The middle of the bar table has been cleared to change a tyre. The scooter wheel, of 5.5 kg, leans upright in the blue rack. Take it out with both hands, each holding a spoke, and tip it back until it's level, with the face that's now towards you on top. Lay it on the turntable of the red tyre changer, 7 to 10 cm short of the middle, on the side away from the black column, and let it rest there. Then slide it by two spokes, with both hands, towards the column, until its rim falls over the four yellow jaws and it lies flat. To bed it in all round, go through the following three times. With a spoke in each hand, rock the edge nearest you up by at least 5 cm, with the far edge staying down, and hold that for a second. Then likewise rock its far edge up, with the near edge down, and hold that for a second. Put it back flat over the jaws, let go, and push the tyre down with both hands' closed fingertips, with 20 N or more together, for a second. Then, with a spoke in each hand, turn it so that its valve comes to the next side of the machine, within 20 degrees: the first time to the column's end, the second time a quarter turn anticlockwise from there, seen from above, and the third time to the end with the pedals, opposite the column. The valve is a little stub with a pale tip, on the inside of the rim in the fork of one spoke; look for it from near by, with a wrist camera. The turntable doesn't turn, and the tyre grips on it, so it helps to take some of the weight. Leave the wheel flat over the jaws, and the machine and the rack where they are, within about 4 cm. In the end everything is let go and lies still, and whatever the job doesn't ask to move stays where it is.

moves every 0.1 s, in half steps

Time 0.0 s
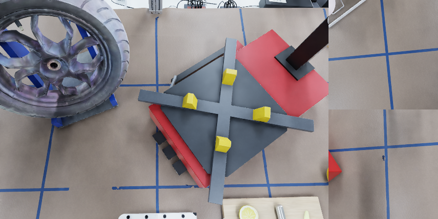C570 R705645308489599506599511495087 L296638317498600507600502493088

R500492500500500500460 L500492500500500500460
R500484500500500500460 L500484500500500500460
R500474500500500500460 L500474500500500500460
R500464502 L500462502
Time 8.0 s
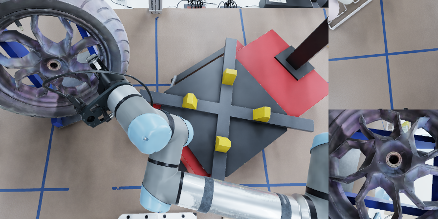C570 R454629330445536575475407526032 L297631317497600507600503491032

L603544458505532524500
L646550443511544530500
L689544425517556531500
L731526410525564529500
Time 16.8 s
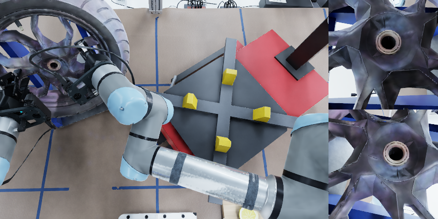C570 R443634347446537576472407525032 L399640326484533593516594470032

R494498508 L498502510
R494500508 L498502510
R496498508 L498502508
R496498506 L498500506
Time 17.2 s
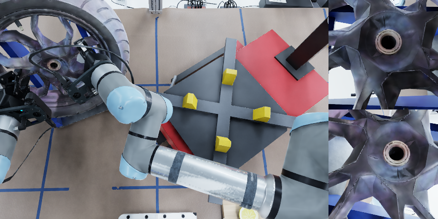C570 R443635347446537576472407525032 L399641327484533593516594470032

R498496506
R498496504
R500496504
R500496502
R500496502
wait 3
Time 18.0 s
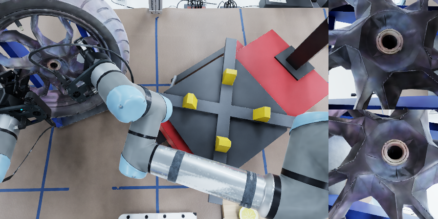C570 R442635348446537576472407525032 L398641328484533593516594470032

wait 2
R496502504500500500493 L498502504500500500493
R492504510500500500493 L496504508500500500493
R492502510500500500488 L496502508500500500488
R494502508500500500488 L496502508500500500488
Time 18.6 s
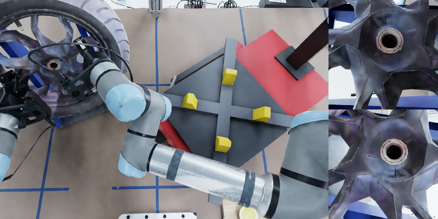C570 R442634349446536576472407525026 L398641328484533593517594470026

R496500506500500500490 L498500506500500500489
R498498504500500500492 L498498504500500500492
R498496502500500500493 L500498502500500500493
R498496502500500500495 L500496502500500500495
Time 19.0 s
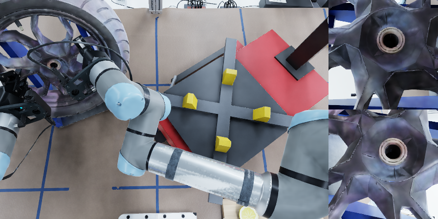C570 R441634349446536576472407525018 L398641329484533593517594470018

R498494502500500500492 L500496500500500500492
R498492502500500500493 L500496500500500500493
R498488502500500500485 L500496500500500500485
R496484502500500502486 L500494500500500500485
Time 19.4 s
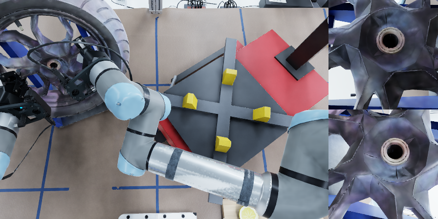C570 R441635349446537576472407525014 L398641329484533593516594469013

R496480502500500502487 L500492502500500500487
R496478502500502502487 L502490502500500500487
R496476502500502502487 L502488502502500500487
R496474502 L502488502
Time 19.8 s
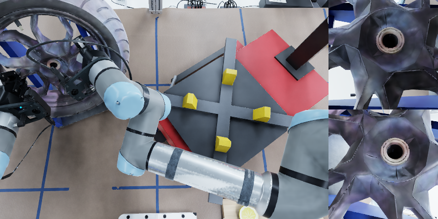C570 R441635349447538576472408526014 L398640329484534593516594469013

R498470500 L502482502
R498466500 L502478500
R498458498 L502470500
R500454498 L504464498
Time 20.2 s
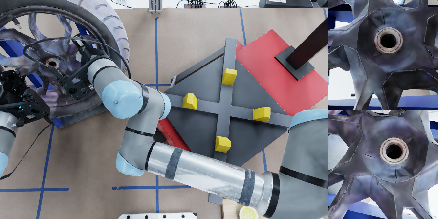C570 R441633349447538576472408526014 L398639329484533593516594469013

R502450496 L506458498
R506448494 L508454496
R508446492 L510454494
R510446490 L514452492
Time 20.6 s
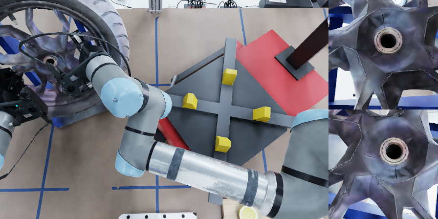C570 R442628349447538576472408526014 L399635328484533593516594469013

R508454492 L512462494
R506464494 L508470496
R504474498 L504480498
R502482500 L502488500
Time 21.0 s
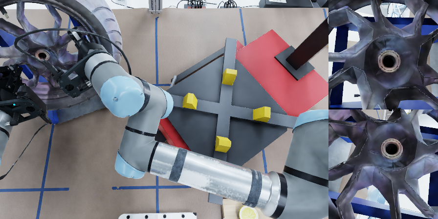C570 R443625348447538576472408526012 L400631327484533593516594470010

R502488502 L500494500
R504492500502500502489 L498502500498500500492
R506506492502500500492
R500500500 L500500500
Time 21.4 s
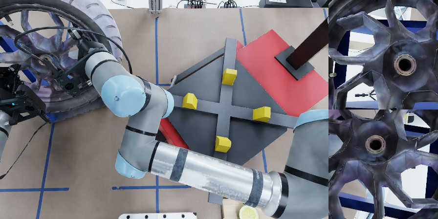C570 R443623348446536576473407525001 L400630327484533593516594470000

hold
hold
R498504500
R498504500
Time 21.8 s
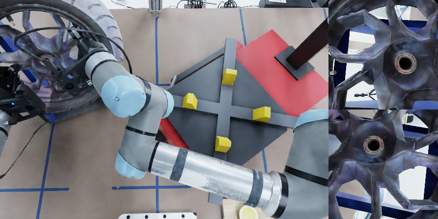C570 R443623348446536576473407525001 L400630327484533593516594469001

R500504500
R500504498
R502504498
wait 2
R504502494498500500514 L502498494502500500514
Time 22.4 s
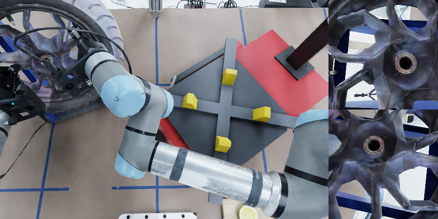C570 R443623348446536576473407525001 L400630327484533593516594469001

R506500490498500500512 L502496488502500500512
R509500482498500500532 L501496478502500500531
R513498476498502500532 L499496468502502500531
R513502472500502500522 L495500464502502500523
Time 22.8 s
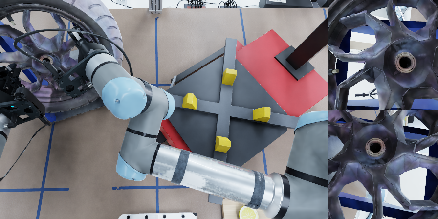C570 R444623346446537576473407526018 L400630325484532593516594470017

R513506470500502500519 L489504460502502500518
R509514470500502500508 L483512463502502498511
R507520472 L479518467
R501526476500502498500 L475524475
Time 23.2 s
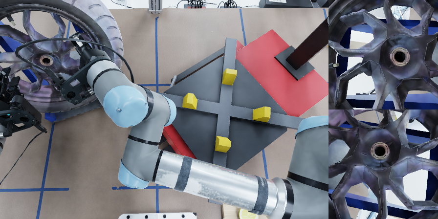C570 R445624343447537576473407526032 L398631321485532594516594471032

R497530482 L473526481
R492534488 L472530491500502500500
R488536496502504498500 L470532499
R484532507 L474530511502502500500
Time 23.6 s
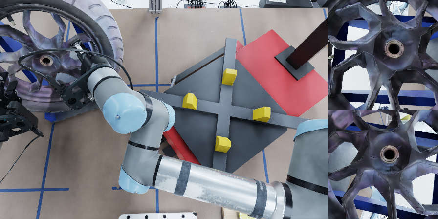C570 R444628341448537577472408526032 L395634320486531594517594471032

R479526515 L479528521
R483518515 L485520521
R483514519 L489516524
R483510521 L493514526
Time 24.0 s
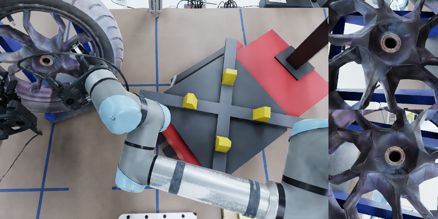C570 R442631342449537578472407526032 L393636322486531594516595472032

R485508523 L495512526
R485506525 L497510526
R485504525 L497510526
R487504522 L497510524
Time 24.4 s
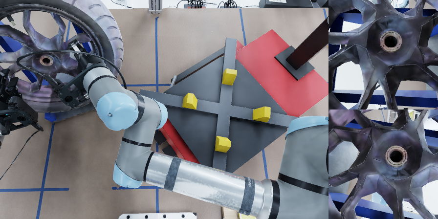C570 R440633345449537578472407526032 L392638325486530594516595472032

R487504522 L499508522
R489502520 L499508520
R489502518 L499508520
R491502516 L499508518
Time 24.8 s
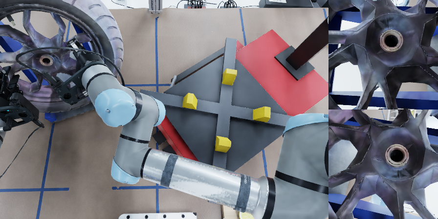C570 R439634347449537578472407526032 L392638327486530594516595472032

R491502516 L499506516
R493500514 L499506514
R493500514 L499506514
R494498512 L500504512
